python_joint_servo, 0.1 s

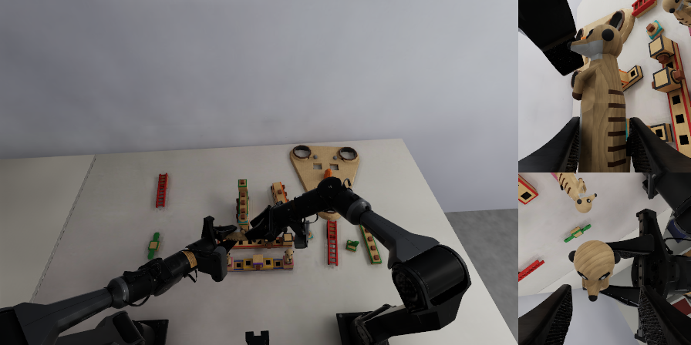R joints 21 90 -57 65 63 110, 223 -14 237, -9 84 -53, -83 23 50, 49. L joints -47 71 -22 7 -19 60, 225 49 199, 60 -69 -41, -53 4 -84, 35. Camera -96 -35 887, 62 0 -79, -3 -100 -3
right.servo_j([0.373, 1.563, -0.998, 1.142, 1.092, 1.927])
right.gripper.move(0.049)
left.servo_j([-0.823, 1.235, -0.386, 0.128, -0.332, 1.041])
left.gripper.move(0.035)

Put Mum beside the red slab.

right.servo_j([0.422, 1.602, -0.979, 1.188, 1.016, 1.906])
left.servo_j([-0.827, 1.256, -0.389, 0.111, -0.362, 1.042])
left.gripper.move(0.000)
